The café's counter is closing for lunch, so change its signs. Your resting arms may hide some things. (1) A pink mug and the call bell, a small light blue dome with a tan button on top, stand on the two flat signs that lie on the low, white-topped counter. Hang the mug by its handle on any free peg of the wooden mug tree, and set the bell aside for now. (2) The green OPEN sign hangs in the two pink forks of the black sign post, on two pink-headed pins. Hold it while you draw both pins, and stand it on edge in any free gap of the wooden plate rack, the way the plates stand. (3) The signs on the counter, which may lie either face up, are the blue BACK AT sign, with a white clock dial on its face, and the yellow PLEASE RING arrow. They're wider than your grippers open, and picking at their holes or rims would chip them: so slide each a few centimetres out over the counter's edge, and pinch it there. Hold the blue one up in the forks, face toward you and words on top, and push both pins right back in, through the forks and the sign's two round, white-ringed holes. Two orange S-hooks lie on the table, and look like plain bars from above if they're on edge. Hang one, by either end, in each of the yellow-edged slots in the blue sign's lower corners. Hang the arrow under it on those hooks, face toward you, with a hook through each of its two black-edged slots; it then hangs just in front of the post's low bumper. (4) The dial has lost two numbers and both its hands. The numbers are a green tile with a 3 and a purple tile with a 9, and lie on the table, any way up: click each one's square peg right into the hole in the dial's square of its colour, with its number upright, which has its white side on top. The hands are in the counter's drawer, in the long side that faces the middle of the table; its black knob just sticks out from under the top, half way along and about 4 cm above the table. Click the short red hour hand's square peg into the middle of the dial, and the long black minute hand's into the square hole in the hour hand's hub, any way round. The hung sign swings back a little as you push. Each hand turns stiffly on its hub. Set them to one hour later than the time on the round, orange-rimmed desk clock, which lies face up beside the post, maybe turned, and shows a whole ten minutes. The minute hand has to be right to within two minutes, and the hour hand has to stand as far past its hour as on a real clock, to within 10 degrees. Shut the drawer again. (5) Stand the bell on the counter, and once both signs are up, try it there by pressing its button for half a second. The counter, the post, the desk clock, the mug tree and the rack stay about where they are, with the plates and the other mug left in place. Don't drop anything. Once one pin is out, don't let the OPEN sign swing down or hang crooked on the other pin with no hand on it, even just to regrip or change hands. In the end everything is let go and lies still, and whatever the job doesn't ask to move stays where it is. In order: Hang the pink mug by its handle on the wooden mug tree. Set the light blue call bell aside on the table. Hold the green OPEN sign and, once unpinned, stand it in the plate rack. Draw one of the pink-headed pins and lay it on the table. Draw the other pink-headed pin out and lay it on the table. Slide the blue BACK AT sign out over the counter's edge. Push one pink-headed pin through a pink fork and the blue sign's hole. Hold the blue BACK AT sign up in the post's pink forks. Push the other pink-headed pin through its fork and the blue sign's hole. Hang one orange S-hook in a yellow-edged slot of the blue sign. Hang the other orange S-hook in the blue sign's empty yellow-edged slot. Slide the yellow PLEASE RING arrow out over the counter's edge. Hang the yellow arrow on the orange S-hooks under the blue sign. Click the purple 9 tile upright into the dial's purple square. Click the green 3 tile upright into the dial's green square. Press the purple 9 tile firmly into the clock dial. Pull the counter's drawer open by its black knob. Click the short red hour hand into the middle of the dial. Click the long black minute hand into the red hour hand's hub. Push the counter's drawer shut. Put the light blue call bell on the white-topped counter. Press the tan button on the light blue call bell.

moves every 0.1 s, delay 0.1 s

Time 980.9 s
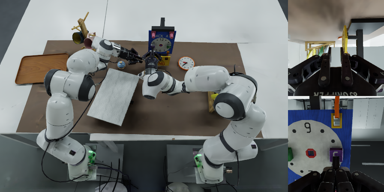C563 R515725449509499600400499509001e589657328 L497759449588547492509499600024e418673350

R499500513
R498500514
R496501515
R496502515
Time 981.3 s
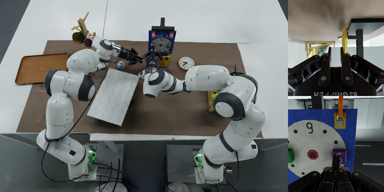C563 R516724451509498600400499509001e590657328 L497759449588547492509499600024e418673350

R495503514
R494504513
R493505512
R493506511
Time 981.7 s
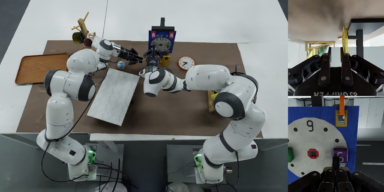C563 R516723452509498600400499509001e590657328 L497759449588547492509499600024e418673350

R493506510
R493507510
R493507510
R494507509
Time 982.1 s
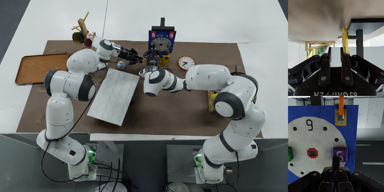C563 R516723453508498600400499508001e590658329 L497759449588547492509499600024e418673350

R496507508
R497505505
R498503503
hold
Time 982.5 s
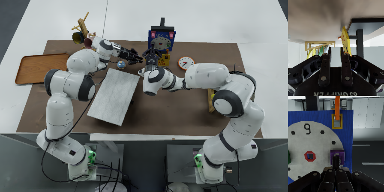C563 R514725455508498600400498508001e590659331 L497759449588547492509499600024e418673350

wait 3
R500501501
R499501502
R498501502
R498501502
R498501502
R498501502
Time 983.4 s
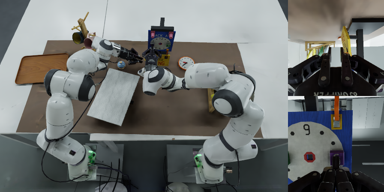C563 R514725455507499600400497507001e590660332 L497759449588547492509499600024e418673350

R498500502
R498500502
R499500502
hold
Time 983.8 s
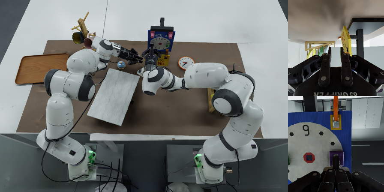C563 R513725455507499600400497507001e589660332 L497759449588547492509499600024e418673350

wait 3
R500499498
R500499495
R500499491
R500499488
R500499483
R500499478
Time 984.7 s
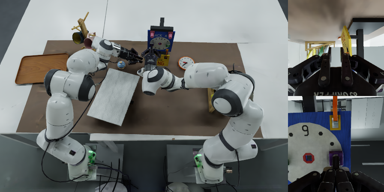C563 R513725455507499600400497507001e589660332 L497759449588547492509499600024e418673350

R501499469
R503498460
R509498455500505501500
R515496453501507503500
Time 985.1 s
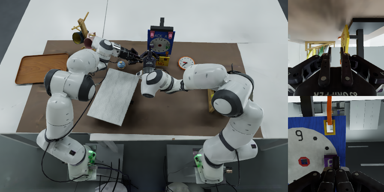C563 R509728449506501600400497506001e588660331 L497759449588547492509499600024e418673350

R524496457502512508500
R532498463502515512500
R539500466502519516500
R542501469502522519500
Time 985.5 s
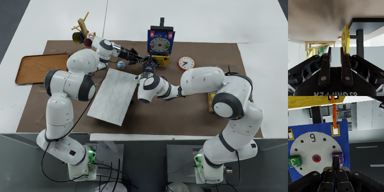C563 R513730442516503599402488516001e587659329 L497759449588547492509499600024e418673350

R545500469502524521500 L496498484502506502500
R544499469501525522500 L492495469504513504500
R544498470501525522500 L488493455506519505500
R543495472501525522500 L484490448507521506500
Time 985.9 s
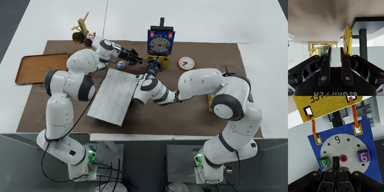C563 R525734436539511591415466540001e586658328 L497759445586549486518497598024e417672349

R542491473501524522500 L481488442509523507500
R542489473501523521500 L480487438510525507500
R543485472502523520500 L479486429511530508500
R545482471502523520500 L479485421512534508500
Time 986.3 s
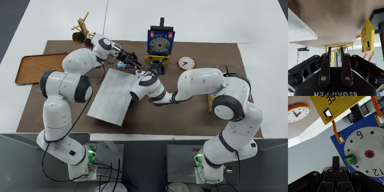C563 R534735431555523581436449558001e586657326 L493756429578555470542491590024e415667344

R546481471502523520500 L478484417513537508500
R546481470502523520500 L478483415513539507500
R547480470501524521500 L478484419513540506500
R547480469501524522500 L479485424512539506500
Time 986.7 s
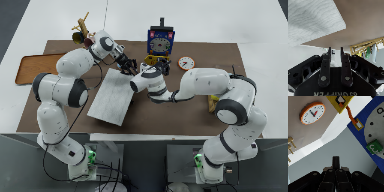C563 R544733427565534568460439569001e588655322 L488752410561563452570486570024e414661337

R546479469501525523500 L480487431511539505521
R545478468502525523500 L481489436510539505521
R544478468502525522500 L481490442510538504519
R543478468502524522500 L481491446509538504507
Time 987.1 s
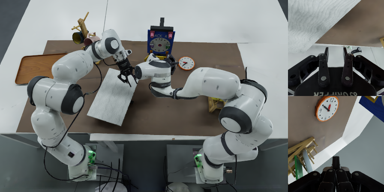C563 R556729421569553549497435576001e590651311 L483747388533572438594485532045e413657329

R542479468502524522500 L482492453508535503500
R541479467502525522500 L483492459507533503500
R539480466502525522500 L484494465507532503500
R537481466502525522500 L484494469506532503500
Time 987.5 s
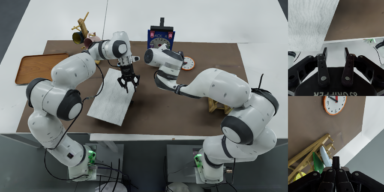C563 R564724417565568534526438574001e591648302 L481745376512575435599486502045e414655324

R534483465502525522500 L484495470506536504500
R532484464501526522500 L485494471506540505500
R529485463501526523500 L487494475506544505500
R527486462500527524500 L490494479505547506500
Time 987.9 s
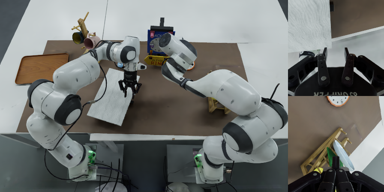C563 R573720411554582520557447563001e592647294 L477744366487578438594489467045e415654321

R524486459500529527500 L494496486504549507500
R521487456500532529500 L496499493503549507500
R516490455500531527500 L501504501502549509500
R511493456499529524500 L505509507501549510500
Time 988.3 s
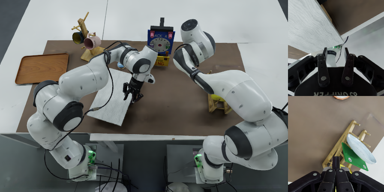C563 R579716406532594507584468544001e594647287 L475744359456578455568496427045e419654318

R505497458499525521500 L510514513501547511500
R500500459499522519500 L514518516500546512500
R497502461499520517500 L517520519500543512500
R496503462499519516500 L519522520500541512500
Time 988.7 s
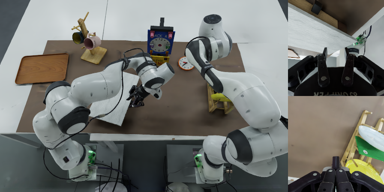C563 R581714400510599502597489522001e595647281 L477749360431571486522502403045e428657317

R496502467499514512500 L522526522500539512500
R497501471500509507500 L525529523500538512500
R496501475500506504500 L527535523501537513500
R495501477500505503500 L529539523501536513500
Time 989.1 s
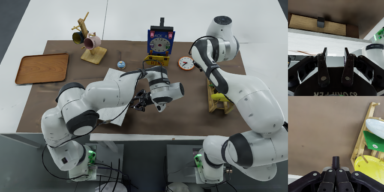C563 R581714397503600501599497514001e595648278 L481758364422561514485503401045e437662318

R495501479500504503500 L527539520501532512500
R495501479500504503500 L524537517501528511500
R498500481500503502500 L509532519501521507500
R500498485 L496528522500515504500
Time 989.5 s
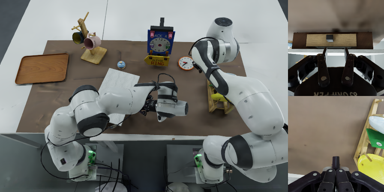C563 R580715394501600500599499511001e595648276 L487769367421552534461501408045e444668318

R501496490 L492517519500510502500
R500496495 L494507515500507500500
R500497499 L499500511500506499500
R499499502 L503497509500506499500
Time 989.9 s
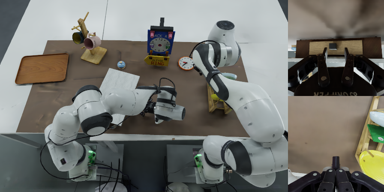C563 R580714390501600501600499510001e594649271 L484775371422549538455499410045e446670320

R499501504 L504496508500506499500
R499501504 L503496507500505499500
R499501504 L502496505500504499500
R499501504 L500496502
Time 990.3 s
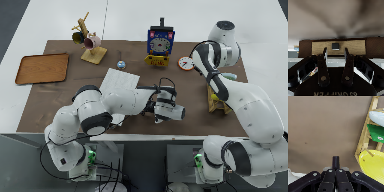C563 R580714390501600501600499509001e594649271 L485775372423549541452499412045e445670320

R499501504 L499497501
R499500504
R499500504
R499500503
